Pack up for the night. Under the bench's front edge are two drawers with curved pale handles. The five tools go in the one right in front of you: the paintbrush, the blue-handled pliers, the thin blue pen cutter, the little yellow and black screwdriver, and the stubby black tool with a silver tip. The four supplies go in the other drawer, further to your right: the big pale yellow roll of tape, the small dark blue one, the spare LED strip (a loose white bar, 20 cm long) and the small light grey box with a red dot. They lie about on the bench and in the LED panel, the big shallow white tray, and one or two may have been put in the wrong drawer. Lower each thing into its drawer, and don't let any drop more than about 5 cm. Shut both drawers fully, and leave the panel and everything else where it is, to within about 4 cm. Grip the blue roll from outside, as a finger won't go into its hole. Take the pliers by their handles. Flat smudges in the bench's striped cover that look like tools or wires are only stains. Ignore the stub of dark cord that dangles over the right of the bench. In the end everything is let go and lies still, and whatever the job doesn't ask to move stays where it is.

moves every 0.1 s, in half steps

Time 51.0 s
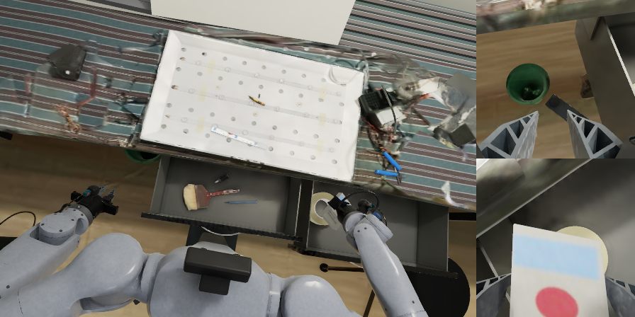C578 R609753254513595529572511431069e607652168 L413750270519582554594500467024e387631195

R583600438483514493490
R582602442483510495490
R582604446483508495490
R580606446481506497490
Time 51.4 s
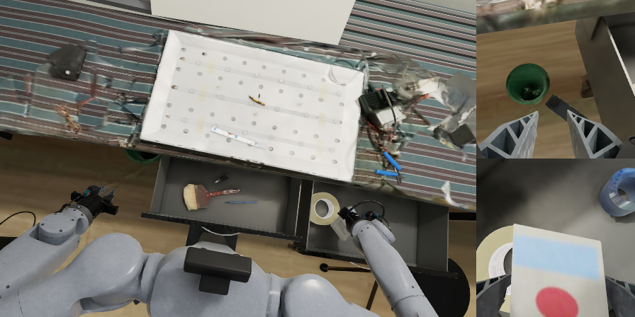C578 R626774243518597517566501425069e611655178 L413750270519582554594500467024e387631195

R575608453482502499490
R568608458484500499490
R546596472488500498490
R530584483490498500490
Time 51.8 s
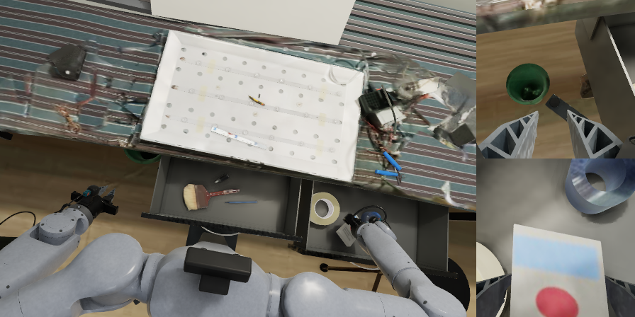C578 R638794236518598508564495424069e615661195 L413750270519582554594500467024e387631195

R513568494494496501490
R507554495
R499530496498498498514
R499512494498498498511
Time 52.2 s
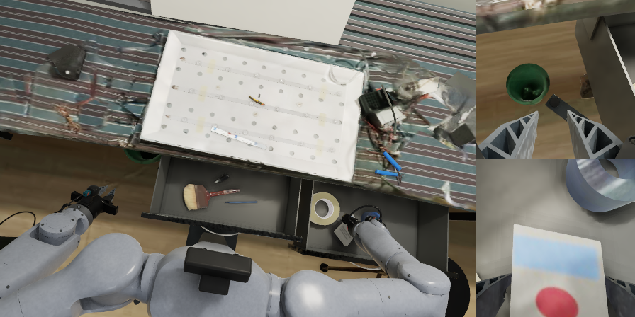C578 R639802236518598507565493425069e615666205 L413750270519582554594500467024e387631195

R499504496498498500509
R501502496
hold
hold
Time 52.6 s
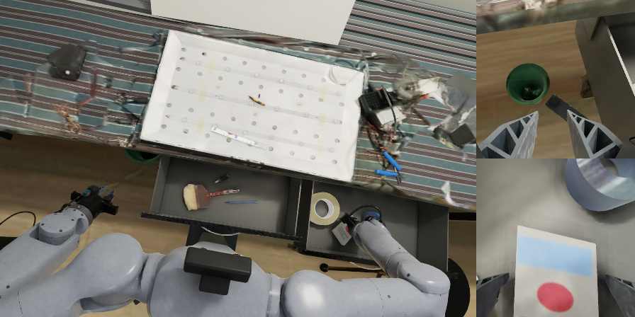C578 R639802236518598506566493425078e615666204 L413750270519582554594500467024e387631195

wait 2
R496480499
R491460497
R492434503500494500500
R493418507500484500500
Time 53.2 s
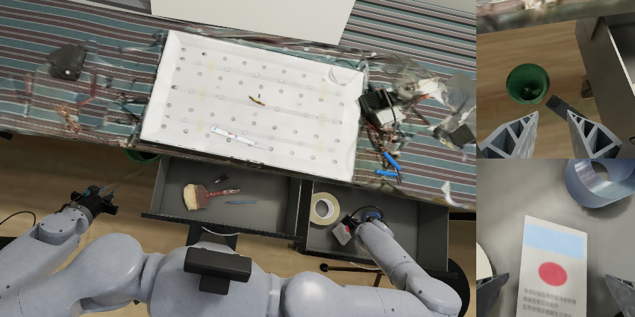C578 R637793234518598504571491430078e615661196 L413750270519582554594500467024e387631195

R501408520498468500500
R509406527496454499500
R517396544496444499500
R521388551492438499500
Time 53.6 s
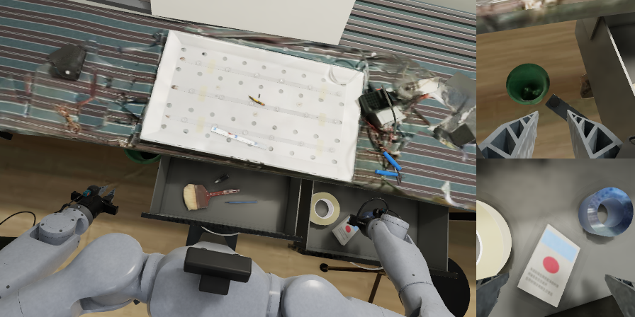C578 R638774240515599504592487464078e613656183 L413750270519582554594500467024e387631195

R529386562493438497500
R529390566494436499500
R532398572492436499500
R537402575489434498500
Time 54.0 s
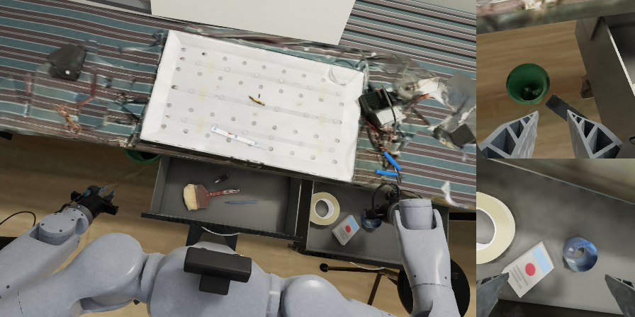C578 R644753253514599505598486511078e613655184 L413750270519582554594500467024e387631195

R537412591488428498500
R542420605488424498500
R544438616486424500500e515528613
R541456623488430502500
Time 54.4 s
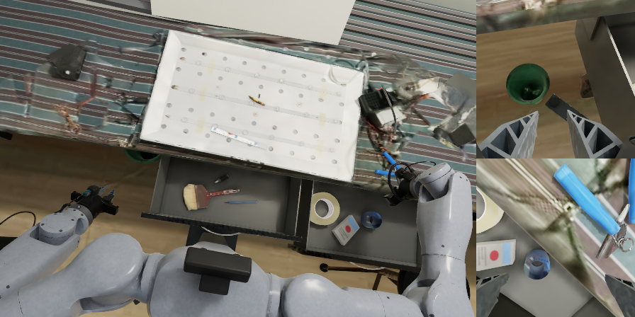C578 R654739271513599501578489562078e615658200 L413750270519582554594500467024e387631195

R530474607492440503500
R523480589494448503500
R514486561494462501500
R507490541496474501500
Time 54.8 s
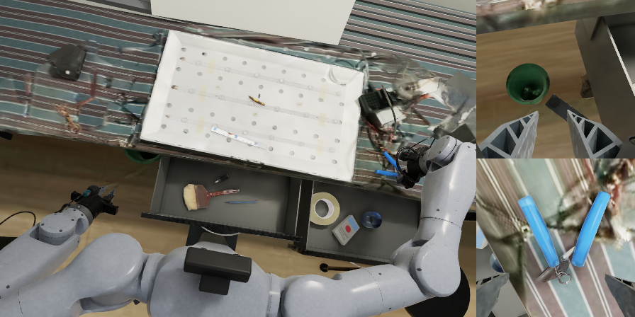C578 R658736285511599500554494584078e614661218 L413750270519582554594500467024e387631195

R503494520500488500500
R501496508
hold
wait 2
R499516506500496502500
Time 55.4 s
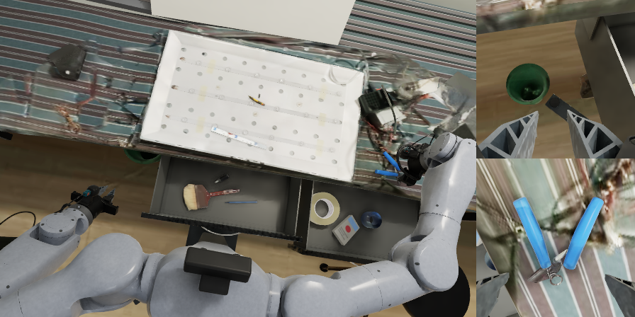C578 R659736288511599501549494587078e613661222 L413750270519582554594500467024e387631195

R498536511500492502500
R499552504
R502556500
R501546496
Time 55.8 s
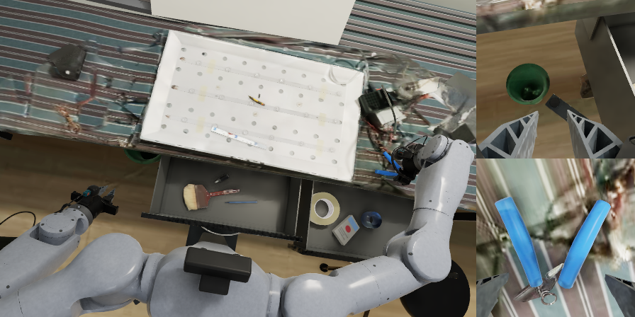C578 R659744289510599501547494588078e612664225 L413750270519582554594500467024e387631195

R500536498
R500520498498500500460
R498508498498500500460
R498502500500500500460
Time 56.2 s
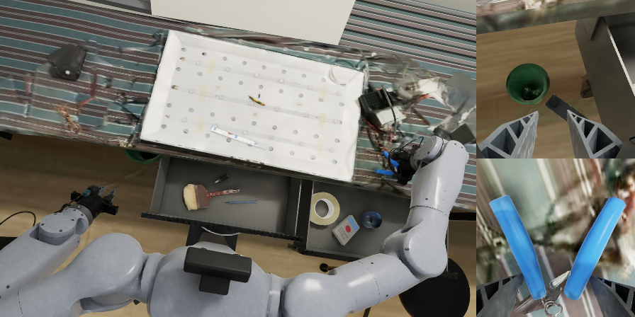C578 R659748289510599501547495588053e611665226 L413750270519582554594500467024e387631195

R498502498500500500460
R498502498500500500460
R500502498500500500460
R498484498
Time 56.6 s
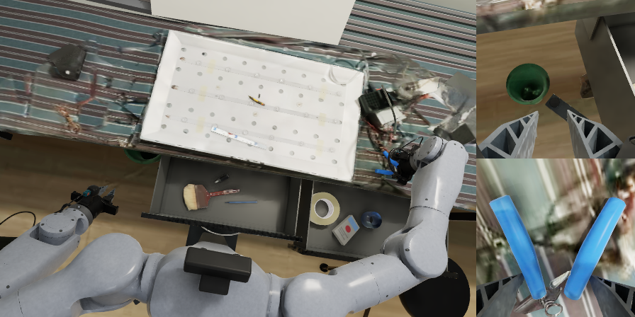C578 R659748289510599501547494588053e612665226 L413750270519582554594500467024e387631195

R498466498e505476493
R501454504e505470493
R505450503
R501468504
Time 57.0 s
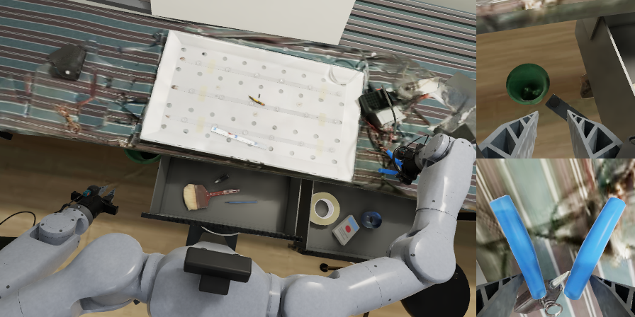C578 R658740288510600500547495588053e613661224 L413750270519582554594500467024e387631195

R503488504
R502496502
hold
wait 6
R481496505499506506490
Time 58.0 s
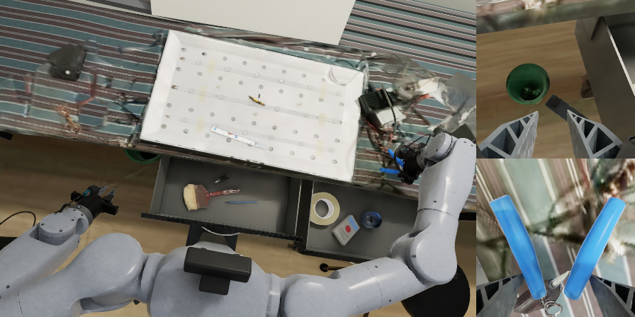C578 R658739288509600500548495588053e613661223 L413750270519582554594500467024e387631195

R462492512498510514490
R431484513503514518490
R412478504507516519490
R400474474519512515490
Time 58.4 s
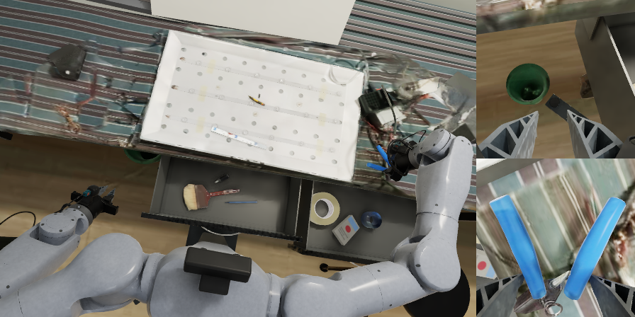C578 R642736290497600504557498582053e614659217 L413750270519582554594500467024e387631195

R400474448528510510490
R398484422530508507490
R395492416529508505490
R390504421523504506490
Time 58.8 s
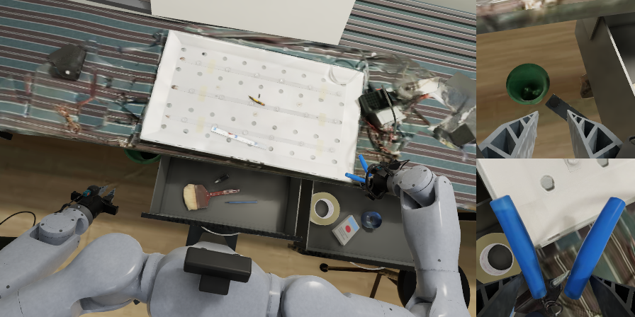C578 R620733279493596527561483577052e614655187 L413750270519582554594500467024e387631195

R385512428519502507490
R379520441514500510490
R376524448508496511490e474502439
R375532458500492510490e488508474
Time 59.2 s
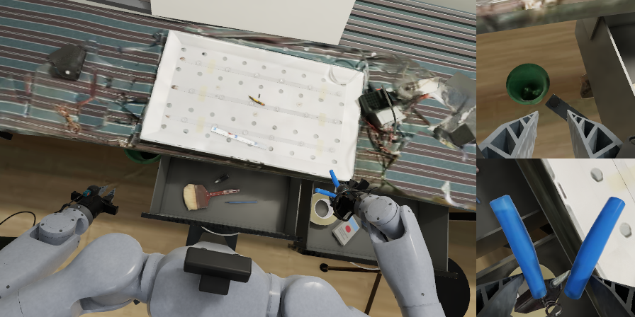C578 R595737268486593535561480577052e609653173 L413750270519582554594500467024e387631195

R376532472497490509490
R374542476491488508490
R372554476487484506490
R385570480486482498490
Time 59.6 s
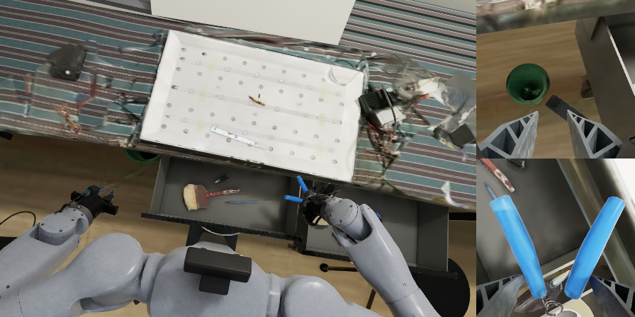C578 R571747264482594529556486582052e612655181 L413750270519582554594500467024e387631195

R397582478483482495490
R419602477480480489490
R444618479481480481490
R466630479480480477490
